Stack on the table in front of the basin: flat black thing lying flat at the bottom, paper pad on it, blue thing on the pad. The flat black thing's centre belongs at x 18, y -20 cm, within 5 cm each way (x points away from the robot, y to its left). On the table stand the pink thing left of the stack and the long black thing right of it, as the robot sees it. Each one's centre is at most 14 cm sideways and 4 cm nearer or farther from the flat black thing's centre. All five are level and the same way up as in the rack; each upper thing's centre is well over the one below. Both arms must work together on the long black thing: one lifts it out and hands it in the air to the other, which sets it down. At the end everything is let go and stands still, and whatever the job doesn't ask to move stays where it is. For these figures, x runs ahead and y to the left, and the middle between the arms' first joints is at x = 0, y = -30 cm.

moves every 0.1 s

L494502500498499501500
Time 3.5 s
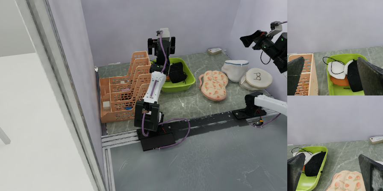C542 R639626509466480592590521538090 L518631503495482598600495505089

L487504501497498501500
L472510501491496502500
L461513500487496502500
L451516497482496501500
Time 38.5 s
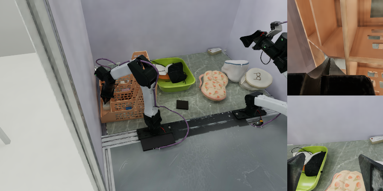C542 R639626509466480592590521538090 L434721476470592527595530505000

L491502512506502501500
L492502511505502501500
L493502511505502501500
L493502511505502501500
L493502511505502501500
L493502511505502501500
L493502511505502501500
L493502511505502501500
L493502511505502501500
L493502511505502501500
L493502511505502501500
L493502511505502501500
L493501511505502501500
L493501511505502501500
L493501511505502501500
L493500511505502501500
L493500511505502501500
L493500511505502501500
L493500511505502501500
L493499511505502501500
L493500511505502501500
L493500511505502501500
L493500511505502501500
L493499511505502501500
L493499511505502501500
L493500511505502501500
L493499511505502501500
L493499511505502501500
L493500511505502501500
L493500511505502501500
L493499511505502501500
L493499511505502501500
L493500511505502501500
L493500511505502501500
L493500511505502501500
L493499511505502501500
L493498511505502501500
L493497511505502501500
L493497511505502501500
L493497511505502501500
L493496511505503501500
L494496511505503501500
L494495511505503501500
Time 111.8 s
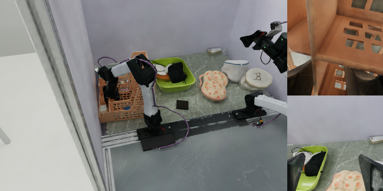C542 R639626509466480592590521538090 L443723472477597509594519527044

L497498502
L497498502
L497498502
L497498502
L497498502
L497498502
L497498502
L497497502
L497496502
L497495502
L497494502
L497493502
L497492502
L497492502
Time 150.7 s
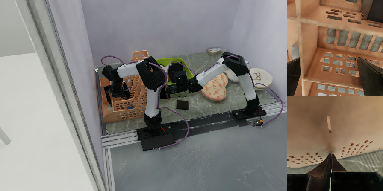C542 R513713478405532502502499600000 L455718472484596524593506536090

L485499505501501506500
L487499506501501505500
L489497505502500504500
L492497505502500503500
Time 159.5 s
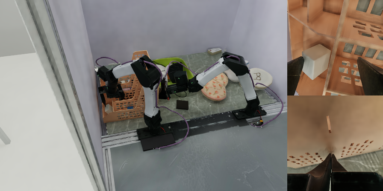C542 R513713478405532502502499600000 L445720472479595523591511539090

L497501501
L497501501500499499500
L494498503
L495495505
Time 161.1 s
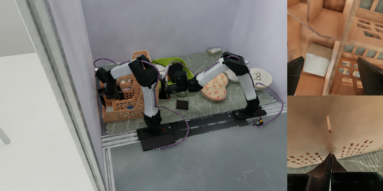C542 R513713478405532502502499600000 L445722471483596520591507541090

L494495503502500504500
L495497503501501503500
L496499501
L498501500
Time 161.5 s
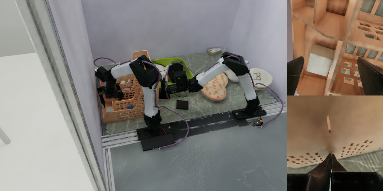C542 R513713478405532502502499600000 L444721472481596522591508541090

L499502499
L499502499
L500502499
L500502498
L500502499
L500502498
L500502499
L500502499
L501502499
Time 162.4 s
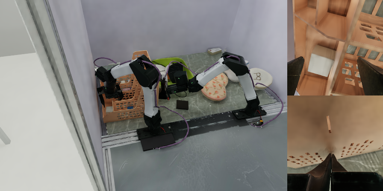C542 R513713478405532502502499600000 L444720472480595522591509541090

L501503499499500498500
L502504500498499497500
L502504500497499496500
L503505500496499495500
L505506498496499495500
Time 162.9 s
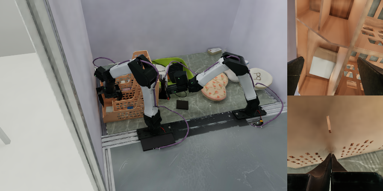C542 R513713478405532502502499600000 L443721473481596521591509541090

L507507497497499496500
L508508496498499497500
L507508497498499497500
L507509497498499497500
L508511497498499497500
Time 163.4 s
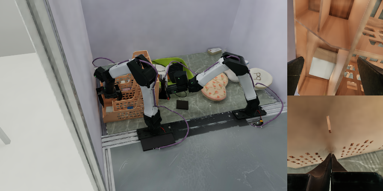C542 R513713478405532502502499600000 L443722473482596520591508541090

L508510497498499497500
L507509497
L507509497
L507509497
L507509497
L507508497
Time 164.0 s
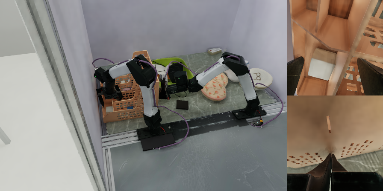C542 R513713478405532502502499600000 L443723472483597519591508541090

L506506498
L504502499
hold
hold
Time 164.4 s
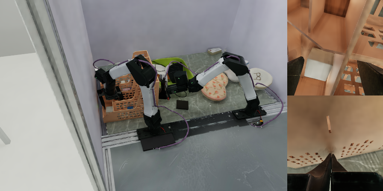C542 R513713478405532502502499600000 L444724472484597518591507541090

hold
L503499501
L505499501
L506498501
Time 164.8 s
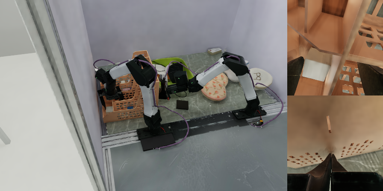C542 R513713478405532502502499600000 L445725472485597518591507542090

L506497501
L506496501
L508495501
L508494501
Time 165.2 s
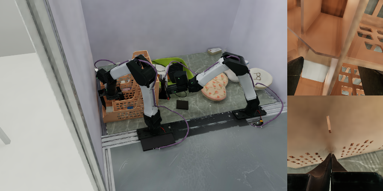C542 R513713478405532502502499600000 L445725472483597517591508542090

L509494501
L509492502
L509490502503500499500
L509488503503501499500
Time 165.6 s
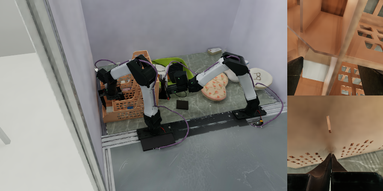C542 R513713478405532502502499600000 L446725472483597516590509542090

L509486503503501499500
L509485503503501499500
L509485502503501499500
L509484503503501499500
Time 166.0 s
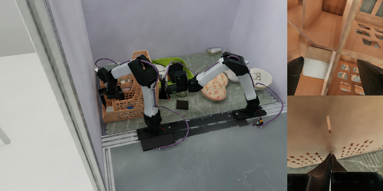C542 R513713478405532502502499600000 L446723472481597517590510542090

L509484503503501499500
L510485503503501498500
L510485502503501498500
L511485503503501498500
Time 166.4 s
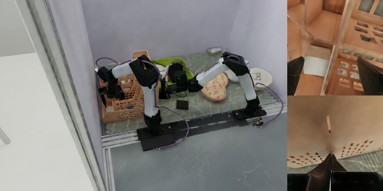C542 R513713478405532502502499600000 L446722472480596518590511542090

L511484503503501498500
L512486503502502498500
L509487503502501498500
L508488503
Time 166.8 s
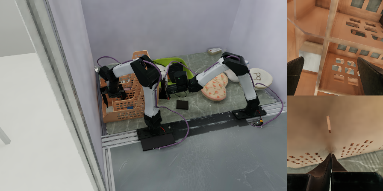C542 R513713478405532502502499600000 L449721472483597517591509542090

L507489503
L506489503503501500500
L506489503503501500500
L505490502503501500500
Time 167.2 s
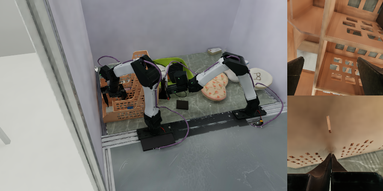C542 R513713478405532502502499600000 L450720473483597518591509542090

L505491502
L505492501
L505492501
L505492501
L504493501
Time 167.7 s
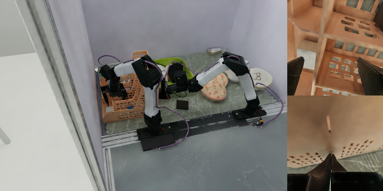C542 R513713478405532502502499600000 L450719473482597519591508541090

L503496500
L502499500
hold
hold
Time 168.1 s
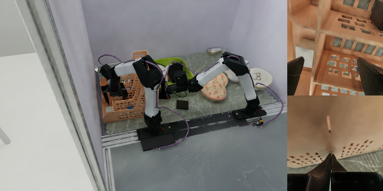C542 R513713478405532502502499600000 L451718473483597520591507541090

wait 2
L496501500
L494502499
L490503498
L487504498499499500500
L484505498
L482505498
L481504499
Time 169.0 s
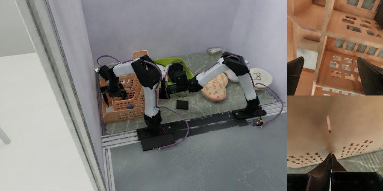C542 R513713478405532502502499600000 L450720472485597519590506542090

L481503500
L482503501
L483504501
L484504501
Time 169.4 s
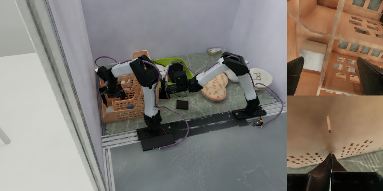C542 R513713478405532502502499600000 L448720472485597518590506542090

L485503502
L485502503
L486501503
L486501503
L486501503
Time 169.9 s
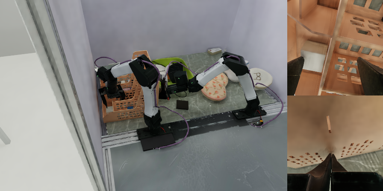C542 R513713478405532502502499600000 L448721471485597518591506542090

L486501503
L488500503
L493500503
L497499502
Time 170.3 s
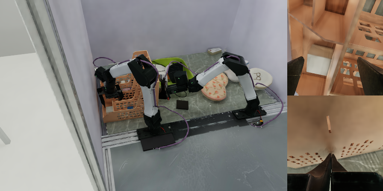C542 R513713478405532502502499600000 L444721472484597519591507542090

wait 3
L501502499
L501505499
L501507499
L501508498
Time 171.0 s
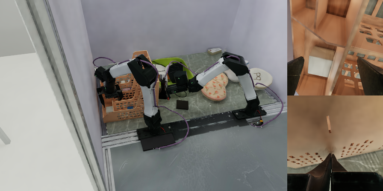C542 R513713478405532502502499600000 L444721473483596520591508542090

L503509497
L505509496
L508509496
L512509496498500497500
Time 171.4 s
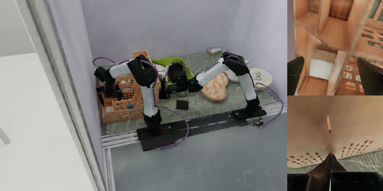C542 R513713478405532502502499600000 L443722473481596521591509542090

L514509495498500497500
L516508496498500497500
L516508495498499497500
L516506497498499498500
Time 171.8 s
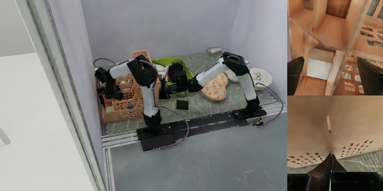C542 R513713478405532502502499600000 L444723472483597520591508541090

L515504498
L515503499
L513502497
L511501497
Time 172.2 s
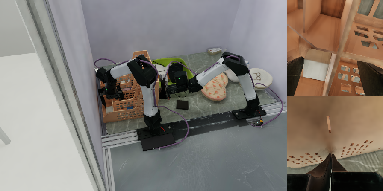C542 R513713478405532502502499600000 L445724473484597519591507541090

L510501497
L510500497
L510500497
L509500497
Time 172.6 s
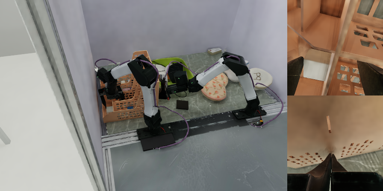C542 R513713478405532502502499600000 L446724473482596519591509541090

L508500497
L508501497499499497500
L508502498499500496500
L507502498499500497500
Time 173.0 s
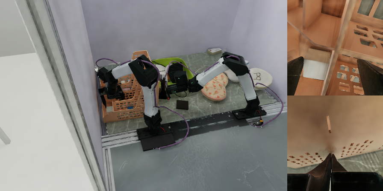C542 R513713478405532502502499600000 L446723473480596519590510542090

L507502498499500497500
L507502498499500497500
L507502498499500497500
L507502498499500497500
L507502498499500497500
L506502498499500497500
L506502498499500497500
L506502498499500497500
L506502498499500497500
L506502498499500497500
L506502498499500497500
L506502498499500497500
L506502498499500497500
L505502498
L505502498
L507502498
L508501499
L509501498
L509501498
L510499498
L510497498
L511495498
L511494497500500497500
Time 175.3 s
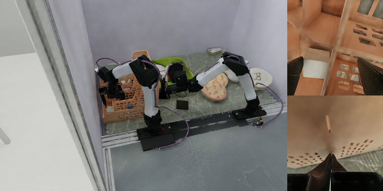C542 R513713478406533503503499600000 L446722473480596519590511542090

L513492498500500497500
L514492498500500496500
L516492498499500496500
L518494498499500495500
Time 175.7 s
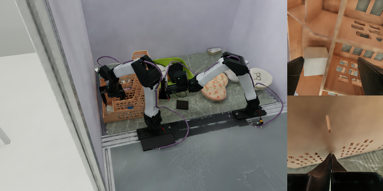C542 R513713478406533503503499600000 L447719473478596519590512542090

L519496499499500495500
L520497500500499494500
L515499501500500495500
L509502502501500496500
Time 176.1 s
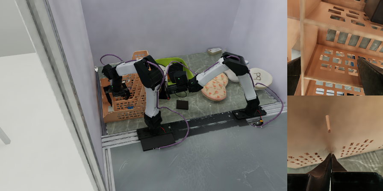C542 R513713478406533503503499600000 L456718472487598517591505541090

L492500504502500503500
L484498507504500506500
L484498507504500506500
L484498507504500506500
L484498507504500506500
L484498507504499506500
L485498507504500506500
L485498507503500506500
L486498507503500506500
L487498507503500506500
L487498506503500506500
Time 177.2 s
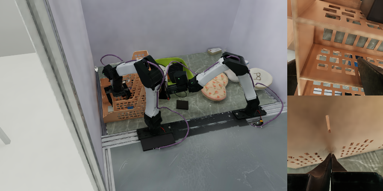C542 R513713478406533503503499600000 L456718472488598518591504541090

L488498504502500505500
L491498502501500504500
L493499500500500503500
L495499498
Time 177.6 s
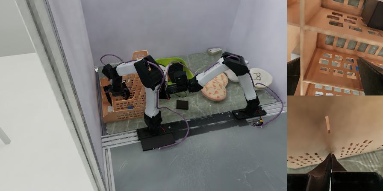C542 R513713478405532503503499600000 L455718474485597520591505541090

L497499497
L498499497
L499499497
L499499498
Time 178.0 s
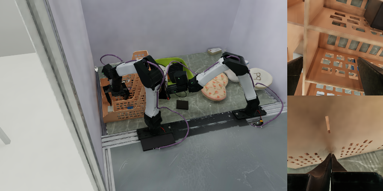C542 R513713478405532503503499600000 L454718473484597519590507542090

hold
hold
hold
hold
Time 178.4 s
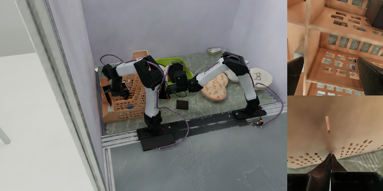C542 R513713478405532503503499600000 L454718473484597519591507542090

L500498500
L500496500
L499490501500502499500
L497484501500502498500
L495474501500505497500
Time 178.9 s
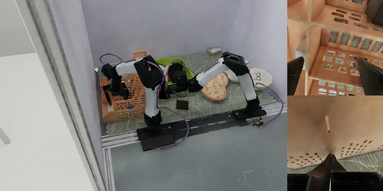C542 R513713478405532503503499600000 L453716473484597518591507541090

L496469501501506495500
L501468494501510493500
L507470486500512490500
L513479473500514490500
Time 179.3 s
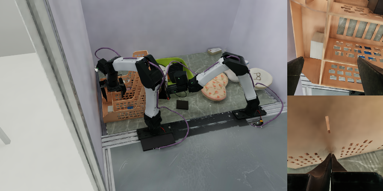C542 R513713478405532503503499600000 L450707470488597520594505535090

L516485466500516492500
L519496464501516495500
L520504467501515497500
L518510479500512496500
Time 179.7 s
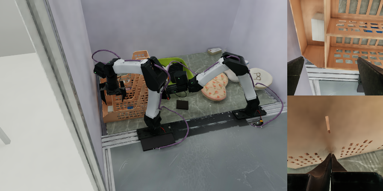C542 R513713478405532503503499600000 L453704459492598520597503525090

L514516489500509497500
L509518496501507499500
L508519498502505500500
L504515500503503501500
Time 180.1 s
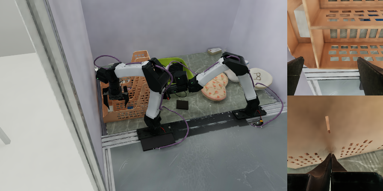C542 R513713478405532503503499600000 L457710455495598518598501519090

L499512504504501502500
L499511505503501502500
L500510505503501501500
L500509504503501501500
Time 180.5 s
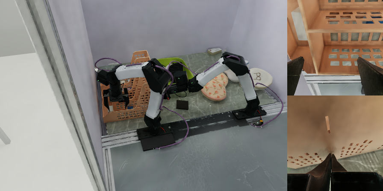C542 R513713478405532503503499600000 L456713455494598519598503518090

L500509504
L500509504
L500508504
L500507504
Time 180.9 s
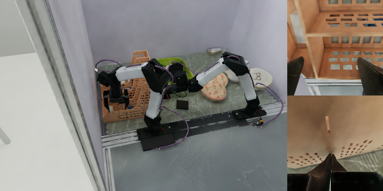C542 R513713478405532503503499600000 L456715455493598519598504518090

L501506504
L502505504
L502504504
L502503503
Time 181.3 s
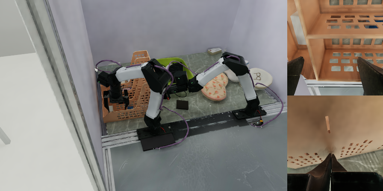C542 R513713478405532503503499600000 L456715455492598520598504518090

L503503503
L503503503
L503503503
L502502503
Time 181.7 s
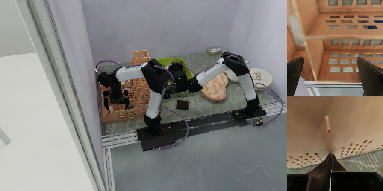C542 R513713478405532503503499600000 L456716455493598520598504517090

L501501503
L501500502
hold
hold
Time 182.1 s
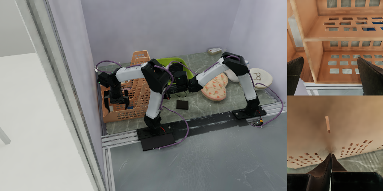C542 R513713478405532503503499600000 L457716456493597521598503517090

hold
L500504500
L500508499500501500500
L501511499499503500500
L501513499499503500500
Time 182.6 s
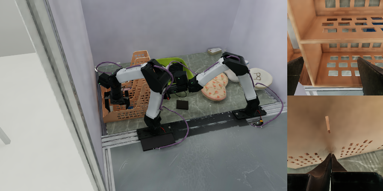C542 R513713478405532503503499600000 L457718455494597521599503517090

L499510500499504500500
L498509500500503500500
L498507503499505500500
L499506504499507500500
